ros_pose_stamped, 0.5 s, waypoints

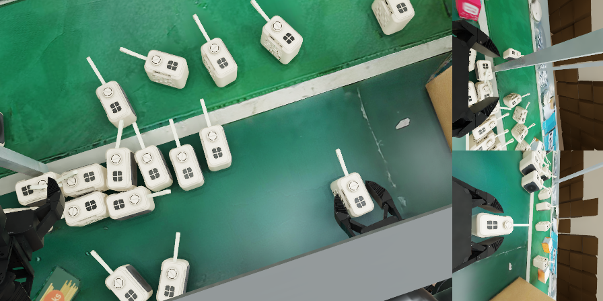R 218 -222 69, 87 0 -49, 0 -100 0, 64. L 472 347 227, 78 -18 -60, -24 -97 -3, 94. Camera 244 53 1150, 14 -6 -99, -40 -92 0
right_pose: {position: {x: 0.2181, y: -0.2215, z: 0.0691}, orientation: {x: 0.864, y: 0.000, z: 0.503, w: 0.001}}
right_gripper: {position: 0.0636}
left_pose: {position: {x: 0.4722, y: 0.3472, z: 0.2269}, orientation: {x: 0.887, y: -0.117, z: 0.444, w: 0.040}}
left_gripper: {position: 0.0944}

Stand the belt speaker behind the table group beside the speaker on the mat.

right_pose: {position: {x: 0.1923, y: -0.2246, z: 0.0891}, orientation: {x: 0.866, y: 0.002, z: 0.500, w: 0.003}}
right_gripper: {position: 0.0712}
